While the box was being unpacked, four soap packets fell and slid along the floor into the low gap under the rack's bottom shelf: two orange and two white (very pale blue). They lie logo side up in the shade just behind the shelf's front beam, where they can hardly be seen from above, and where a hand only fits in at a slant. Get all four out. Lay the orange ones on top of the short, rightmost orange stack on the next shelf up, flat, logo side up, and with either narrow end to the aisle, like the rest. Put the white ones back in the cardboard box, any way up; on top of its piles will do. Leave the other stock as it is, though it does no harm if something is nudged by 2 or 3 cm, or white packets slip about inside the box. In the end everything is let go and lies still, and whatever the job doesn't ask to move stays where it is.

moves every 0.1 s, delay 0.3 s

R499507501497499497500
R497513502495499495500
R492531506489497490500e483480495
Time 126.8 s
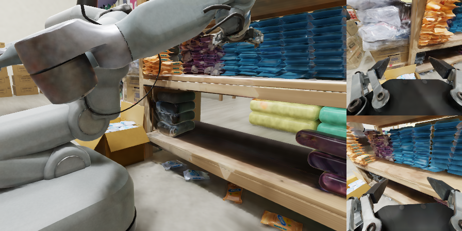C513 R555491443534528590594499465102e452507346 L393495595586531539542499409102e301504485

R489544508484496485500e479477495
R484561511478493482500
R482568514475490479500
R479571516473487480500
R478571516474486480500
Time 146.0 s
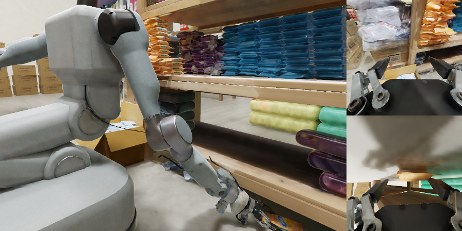C513 R605659435585550483519500598101e493556408 L393495595586531539542499409102e301504485

R500500498500501500460
R501499498500501500477
R501499498500501500483
R500499498500501500483
R500500499500500500483
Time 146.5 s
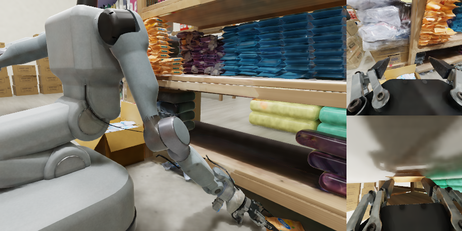C513 R602659434584550478525501597067e491556409 L393495595586531539542499409102e301504485

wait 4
R495496501
R489493502
R479489504501498502490
R472486506501497504490
R465483506502495507490
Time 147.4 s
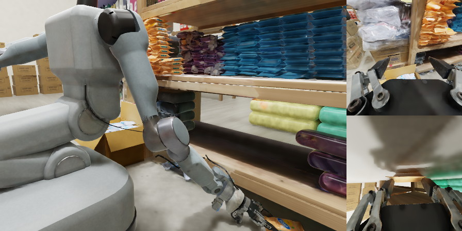C513 R601659433583551478526501597067e490556407 L393495595586531539542499409102e301504485

R461481508503493509490
R454477506502491512490
R447475506502490515490
R444471508503489515490
R445469509502489515490
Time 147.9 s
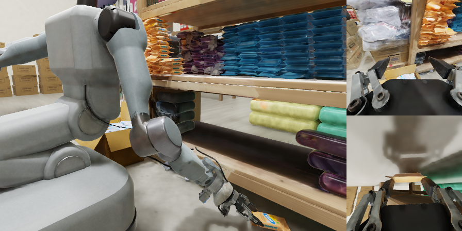C513 R584652434578561484518503598067e485550388 L393495595586531539542499409102e301504485

R447466511502487515490
R451461513504486514490
R455454515504485514490
R457449518504484514490
R464440524504482514490
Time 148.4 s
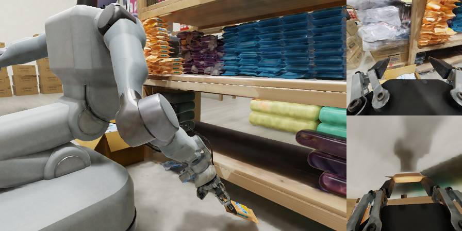C513 R557639435559581499498503600067e484532365 L393495595586531539542499409102e301504485

R466436526503482514490
R475431529502482511490
R477431529501483510490
R481431529499485508490
R482432529499487506490
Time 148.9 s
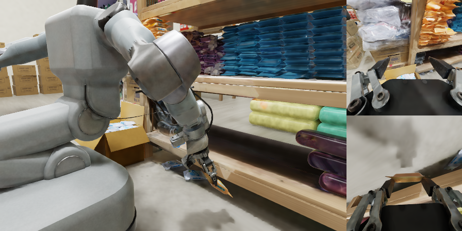C513 R537613444532593516471494595067e495506353 L393495595586531539542499409102e301504485

R482432530499490503490
R481432529499492502490e534475516
R480432530500493501490e539469521
R481433529499494499490
R480434528500495498490
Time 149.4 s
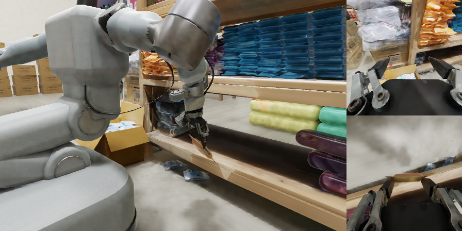C513 R524580457513597518453490587067e507492355 L393495595586531539542499409102e301504485

R481433529501496498490
R481434529501498497490
R483434530501499496490
R482434531503499495490
R484434532504500494490
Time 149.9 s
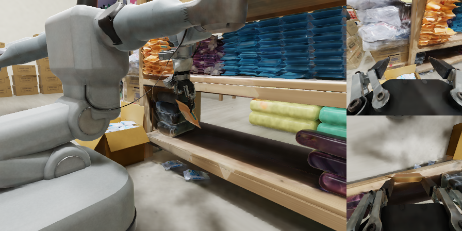C513 R512547470509598517447490584067e525473370 L393495595586531539542499409102e301504485

R485435535506499492490
R486435539508498491490e483433527
R488438544511496489490e475436520
R493440547514495485490
R496452550518493482490
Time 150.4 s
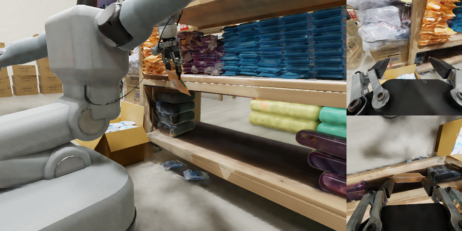C513 R500516485516596522444490582067e531443389 L393495595586531539542499409102e301504485

R500461552520492479490
R500470556517494478490e469454529
R499472563516495477490e461446546
R500476566511499479490
R498481567506501484490
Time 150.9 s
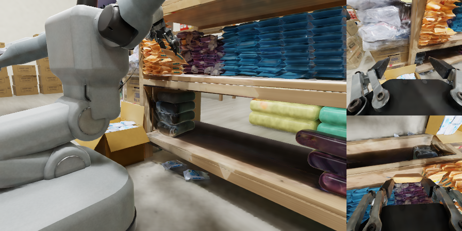C513 R498491511538577551432486572067e519419401 L393495595586531539542499409102e301504485

R497484563503503488490
R498486555502504490490
R500489538502503493490
R501492524502502496490
R502495510
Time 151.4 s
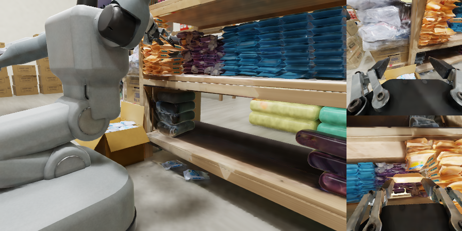C513 R496481542558554561429498570067e500399430 L393495595586531539542499409102e301504485

R502498504
R502499501
R502499501
R502498501
R502498500
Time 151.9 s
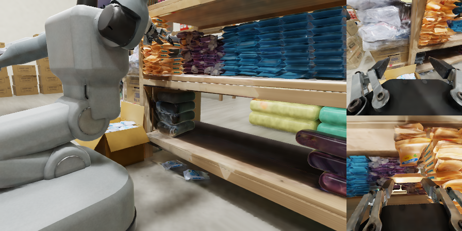C513 R496479551562550560430501572067e493397441 L393495595586531539542499409102e301504485

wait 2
R500504503
R499509506
R497517509
R496520511
R497519509e507509523
R498515507e511510518
R498513504
R498510503
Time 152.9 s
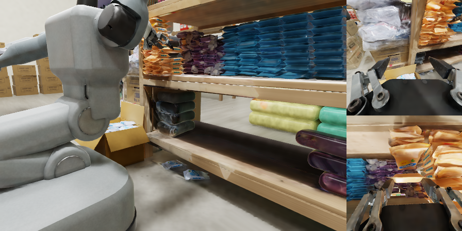C513 R495485555563549560430501572067e492398447 L393495595586531539542499409102e301504485

R499506501500500500514
R499503500499500500514
R499501500499499500512
hold
hold
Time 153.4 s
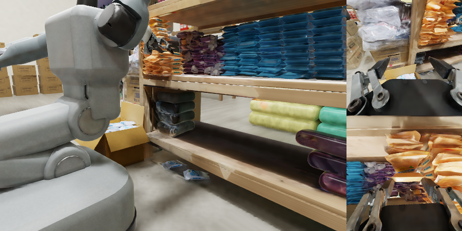C513 R495489556563550560431500572072e494400453 L393495595586531539542499409102e301504485

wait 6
R497495496
R494490492
R491482482500499501500
R490478474500498501500
R499483464499493502500
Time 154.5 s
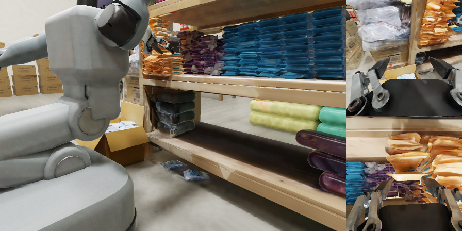C513 R494489555562551560430501571080e496400450 L393495595586531539542499409102e301504485

R507491458497489503500
R510498464497492502500
R506500477498494501500
R503500490499497500500
R502499496e499500492
